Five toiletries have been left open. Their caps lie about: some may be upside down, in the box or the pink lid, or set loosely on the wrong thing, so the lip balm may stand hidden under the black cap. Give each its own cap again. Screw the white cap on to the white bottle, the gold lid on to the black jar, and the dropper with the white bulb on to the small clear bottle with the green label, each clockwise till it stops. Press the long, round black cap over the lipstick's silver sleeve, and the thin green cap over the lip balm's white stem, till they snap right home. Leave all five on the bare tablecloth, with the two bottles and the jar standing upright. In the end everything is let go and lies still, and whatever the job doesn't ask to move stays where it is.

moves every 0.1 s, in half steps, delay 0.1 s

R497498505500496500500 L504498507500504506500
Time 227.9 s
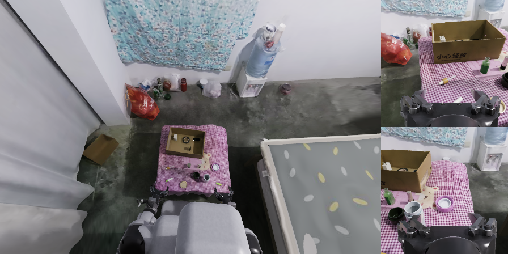C562 R560824302492557582600502508088e579750157 L457827306518558579597502476088e420749167

R493494511497492499500 L509494514500510513500
R486488528495482497500 L524482534501522529460
R479480543495474497500 L533476548500530542460
R476478561495466497460 L547466564502540548460
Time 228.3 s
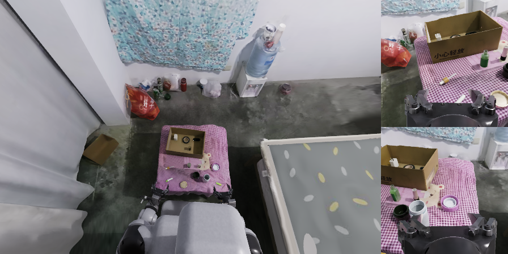C562 R557823306483560578598501520088e586753163 L460826310516564575591521463060e415753174

R468480568495460497460 L552464571501546552476
R470484574497458497460 L552470571501548552487
R469492570495458497476e598520621 L551472569502546548495
R471500565497460497488e591510625 L543490566496544550500e612592555
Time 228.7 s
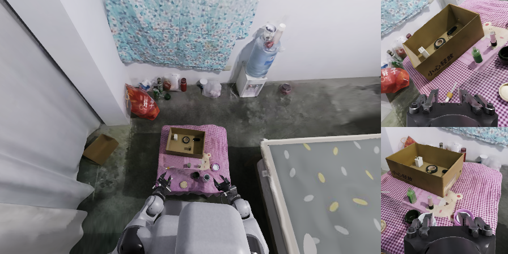C562 R548820321459564566586502552038e604759185 L470822323516570570558551436036e413767195

R474504561499460498495 L538492576496548556500e552578609
R474516555498462501500 L547494581496554556500e494558656
R483524554498462501500 L553490581498554549500
R484536546501462502500 L547494577498556549500
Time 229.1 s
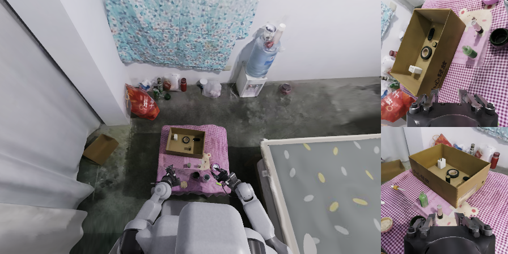C562 R542822330443563552569503572035e614761205 L478822335512577562515560422036e420777214

R491544543501462502500 L547494577498558549500e503512653
R494556532501464502500 L548496579496560550500e525506642
R498558532503466503500 L553498575493560547500
R497564522502468506500 L547500581495562546500
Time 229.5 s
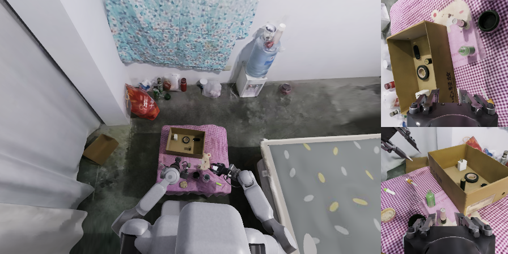C562 R539830336429560536546503589035e615763224 L488822349509584554460552425036e419777244

R501566521502470506500 L546504579495566546500
R502564518502472506500 L543522572492568545500
R500560519502474506500 L540534569491568543500
R501556516502476506500 L535550564489568542500e526444614
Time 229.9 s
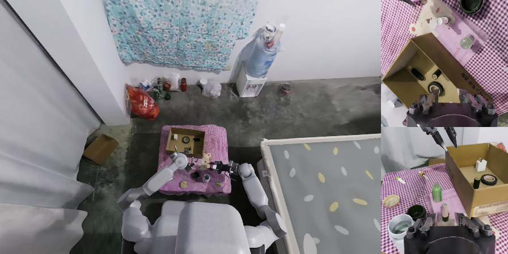C562 R536842340418555518523501597035e607766242 L499827364507590543412526460036e424769273

R503552514502478506500 L533558561490568539500e532438607
R505546513501482504500 L523554556491562535500
R503542514501484504500 L518550547491554530500
R503532509501488504500 L512532534494536519500
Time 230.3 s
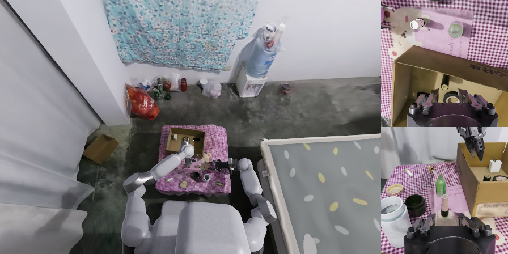C562 R535850342414551508509499600035e599767256 L505837373504594535400504500036e430760289

R504526507499492503500 L505520521496520512500e512454549
R505516503 L499510511498508507500e500466532
R503506503 L493500511502504506500
L495500504
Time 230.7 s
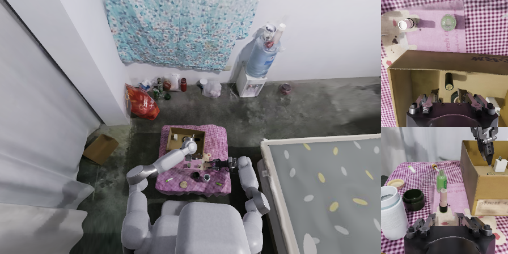C562 R536852343414550505506500600035e594767262 L505839375502594534400500507036e433755294

hold
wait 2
R491506499 L497510505
R481510500 L499520509
R462520500 L498538513
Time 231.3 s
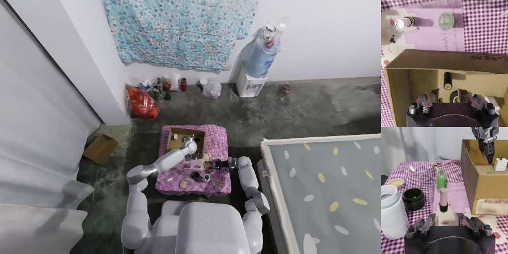C562 R534854343414550505506500600035e592767263 L505842377502594534400500507036e434754296

R449528500 L502552518e520482521
R448528501 L498556520e521478525
R456526500 L493548522
R475518502 L496530514
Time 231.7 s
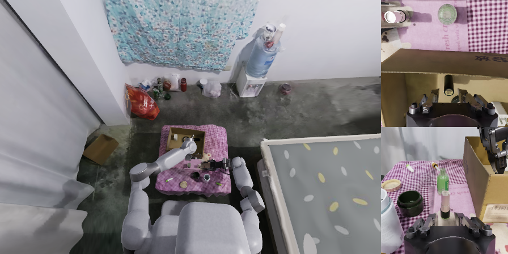C562 R524859343413550505506500600035e588769265 L505851380502594534400500507036e437753298

R487510500 L497518505
R497504503500502500465 L501506502500500500464
R498502501500500500465 L502502499500500500464e499490509
R499500498500500500476 L502500499500500500476e499490509
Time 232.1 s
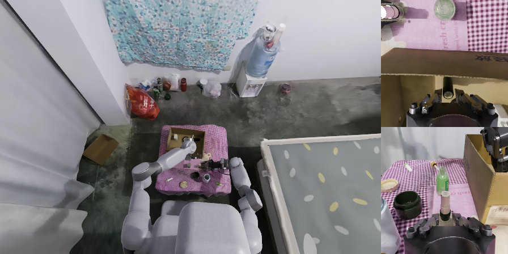C562 R523859343414550505506500600021e586769265 L505853380502594534400499507021e438752298

R500500500500500500480 L500500500500500500480
R498500501500500500480 L500500500500500500480
R500502500500500500480 L500500500500500500480
hold
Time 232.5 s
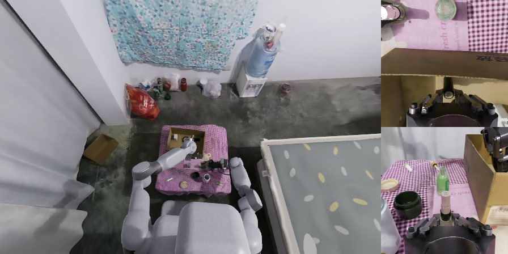C562 R523859343413550505506500600021e586769266 L505853380502594534400499507021e438751299

hold
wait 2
R500494500 L500492500
R500486500 L500486500
R501470496501496489490 L502458493503496490490
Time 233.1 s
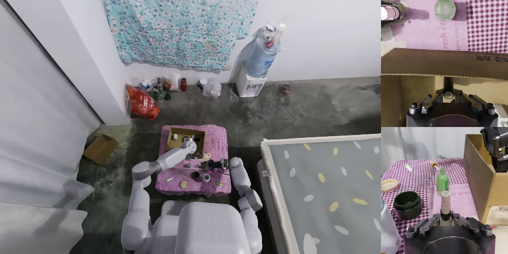C562 R523859343414550505506501600021e588769264 L504852380501594534400499507021e435751298

R502458493502494480490 L506434485506492481490
R499442490504484467490 L506408473507486466490e395486472
R499434484502478455490 L511392458510484454490e380490452
R498422482501470441490 L505386447510484448490
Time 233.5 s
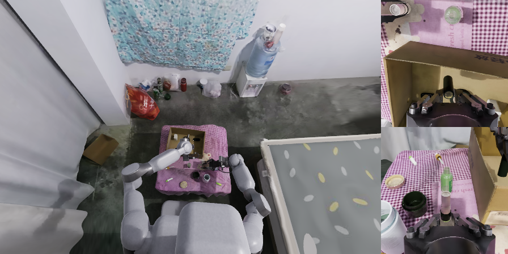C562 R528851339434575495497504600021e598764262 L504832376521589541403525496021e417749290

R501420478498466433490 L510392431508484442490
R498420482499464435490 L506420411505482441490
R506428479495466436490e494420606 L503444396501484441490
R502440482494470445490e483416605 L501476373497488440490
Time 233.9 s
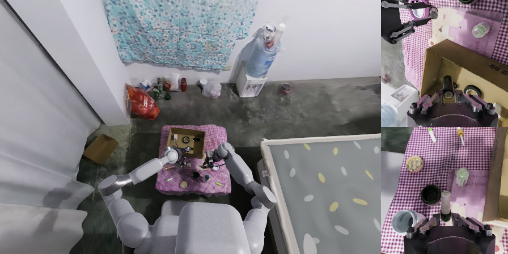C562 R530837334478596481479514597021e600752275 L505817359550571548424563486021e395748270

R509450489494474451490 L497490366497488440490
R508462485495480460490 L497500360491490444490
R504464488494482464490 L496500364488492445490
R506466492493484467490e447384588 L503496398490496457490e472492419
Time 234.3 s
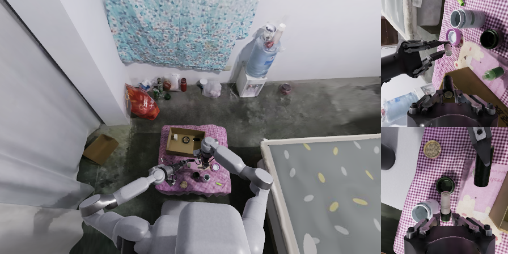C562 R530830330508596474471527592021e592734293 L506815334572548550456587479021e383747250

R503466495495484468490e433392576 L505504422492498469490e487502443
R504476501499490479490 L512498460496498482490
R498486501499496490490 L508508480496498493490
R499496496e489478510 L507502496
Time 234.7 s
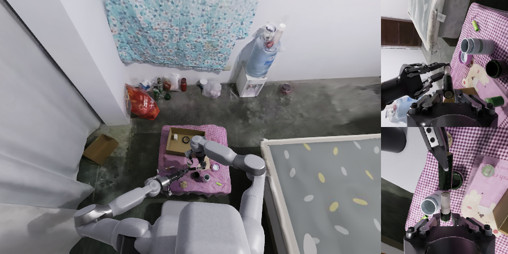C562 R530826330521594473469533589021e585721303 L507814327577541549466591476021e381746243

Re494484506 L504502499
hold
hold
hold
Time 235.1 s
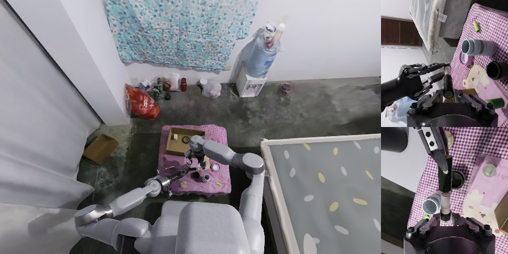C562 R530825330522594473470533589021e583719304 L508815326577541549467591475021e381747243

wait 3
L502500499
R497498499 L503500501
R493496498 L507504502
R489496498e486464513 L510506505
R481492494e478456516 L516506505
R483488499 L523506505
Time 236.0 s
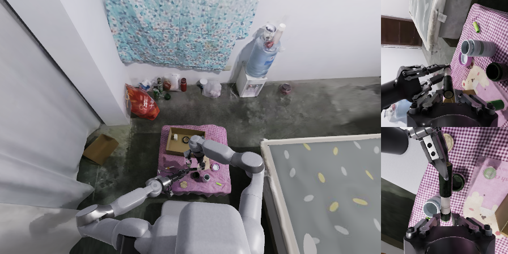C562 R528825329522594473470533589021e582716305 L510816327577541549467591475021e383749243

R475488496 L527510506
R470488493 L529512505
R473488494e471464514 L527510504
R473488494e469456515 L522508503
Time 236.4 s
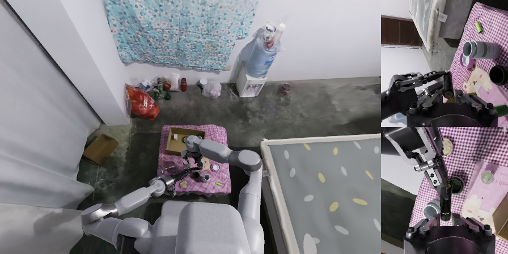C562 R525824329523594474471532590021e578713307 L514818329576541550467591475021e386753245

R470486491 L521506499
R466488486 L519508494
R464488481496498506490 L516506490
R463488479496498506490e485484505 L515506489
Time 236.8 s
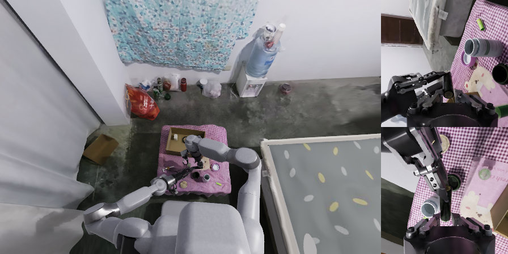C562 R526823331525594475472531591021e575708308 L515818330576541551467591476021e387754245

R466490480496498508490e483478506 L508504487
R472490480494496506490 L506502485
R481494481494496506490 L496498482
R490500484496498506490 L488496483
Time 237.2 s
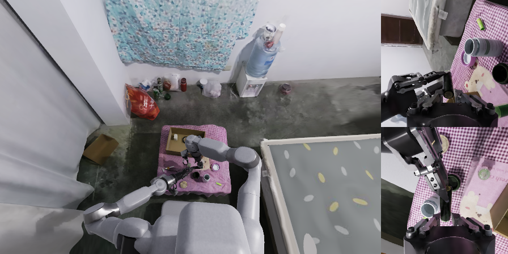C562 R525823329523594474471532590021e574705308 L514818329576541550467591476021e386753245

R497502491497498505490e496482501 L487494486
R503502497e492478503 L489494491
R510500503 L495494497
R510502503 L496496499
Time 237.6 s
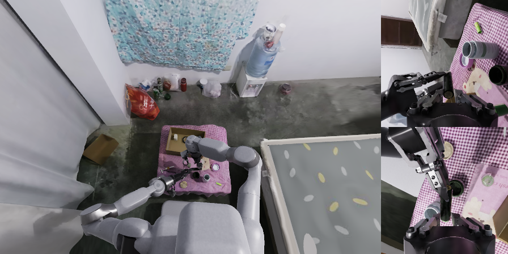C562 R523823328521594473469533589021e574703309 L513817328577541549467591475021e385752244

R508504504 L496498501
R508502506 L496498501
R508502506 L496498501
R508502506 L496498501
R508504506 L496498501
R510504505 L499498503
R510502505
R510502505
R510504505
R510504505
R510504505
R510504505 L498498501501500502517
R510502505 L498498501501500502517
R510502505 L501498502500500500514
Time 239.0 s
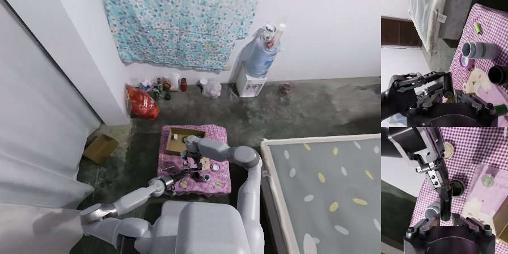C562 R525824328522594474469532590021e574703309 L512817328576542549466591475032e385751244

hold
R496498499
R496498499
hold
L496498495
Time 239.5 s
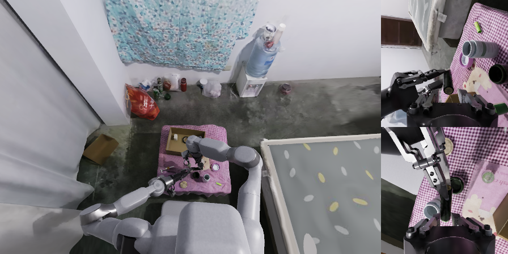C562 R525823328522594474469532590021e574703309 L512817328576541549467591475035e384750244

L489496491
L470486481
Re486486503 L457476472
R506506506502498499490e489484504 L443472469
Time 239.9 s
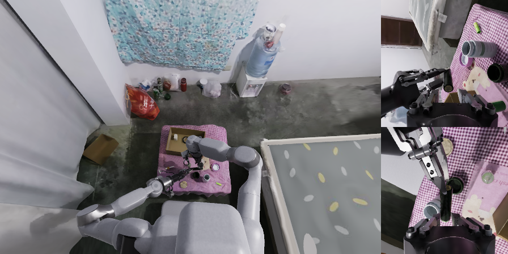C562 R524823328521594473470532590021e574702309 L507814325576542549467591475035e380745242

R518512517504494499490 L440468466
R539528540513484500490 L453476474
R556542559519476500490 L470484481
R572554569523468499490 L488492489
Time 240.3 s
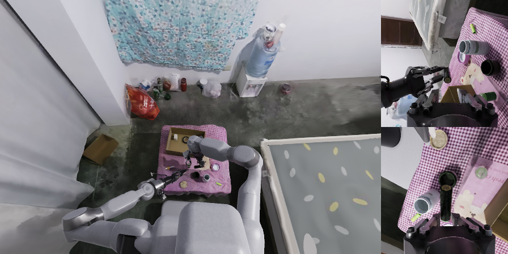C562 R531828337523596485460524588021e575701309 L497809321576541549467591475035e374735239

R576562580527462497490 L496498493
R580566585529460492490 L503498495
R579566583528460490490e528542488 L501500496
R580566585528462490490e530552488 L501500497
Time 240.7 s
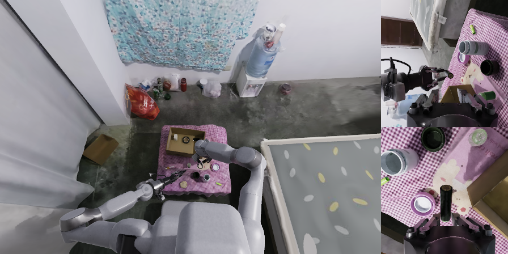C562 R546840356528595514435508576021e578705307 L497809320576541549467591475035e374734239

R580568585528464490490
R570566576525468487490
R564566563521474487490
R541558539512482492490e498560488
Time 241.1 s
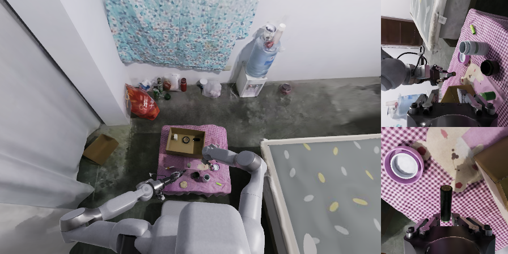C562 R559853372528588538420500560021e581715305 L497809320577541549467591475035e374734239

R528550520506490494490e501558485
R511534509
R504520501
R498506501
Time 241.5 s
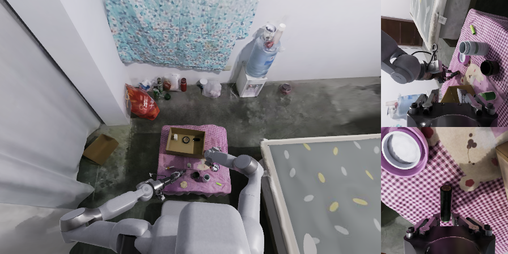C562 R563860375529586542417501556021e580723304 L497809320577541549467591475035e374734239

hold
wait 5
R500502500500500500514
R500502500500500500514
R500500500500500500513
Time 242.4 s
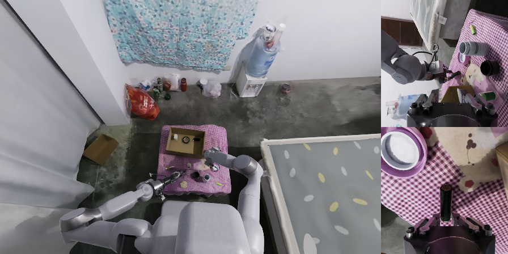C562 R563860375529586542417501556030e580723304 L497809320577541549467591475035e374734239

R500500500500500500505
hold
hold
hold
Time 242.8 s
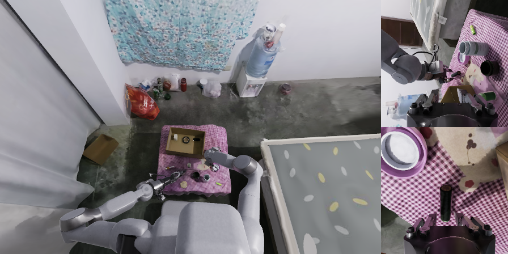C562 R563860375529586542417501556034e581723304 L497809320577541549467591475035e373733238

hold
R499492498 L495504497496498499500
R499484496 L489510498490496497500
R497462486501506508500 L475522496481492494500
R497444473501512516500 L463534496471488491500
R500422451502526531494e612446464 L447550493458480489492
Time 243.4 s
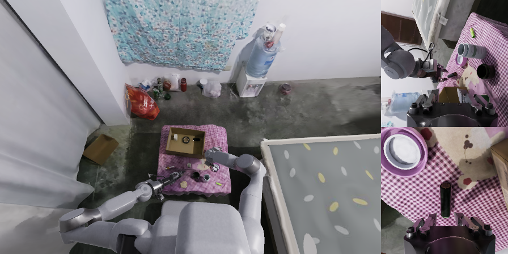C562 R563854373526587541420496560034e589718301 L494813318576544547473588461035e373732238

R496410432502534544494e641448437 L435560490451476487492
R501418409499544553500 L430564488447474486494
R494430396497546560500 L425568490445470487500
R499458378493548559500 L425566492447468488500
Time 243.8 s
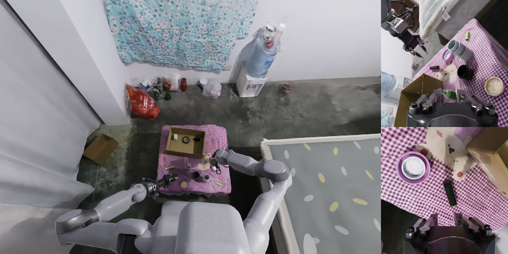C562 R565836355503593536453469583029e617710282 L480826315573554542496564423028e372729236

R504478368490550556500 L427568489447468488500
R503498360483550556500 L427568489447466488500
R508502362481552555500e574516352 L425568490448464490500
R511520370476552553500e553514370 L427564489449464492500
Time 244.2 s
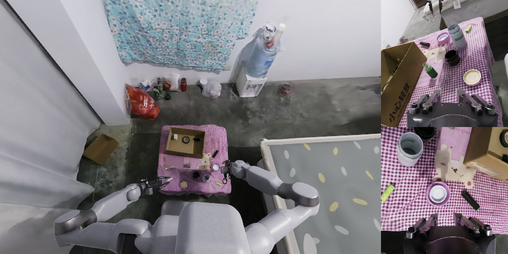C562 R568836329477593529501470595029e634711257 L466839312569563536522529407028e371729235

R510536374471550552500 L427562491451464493500
R511550397471544544500 L439552493463470496500e504514488
R520560415472540535500 L449546494470474498500e504516488
R513546445481526524500 L468530498480482496500
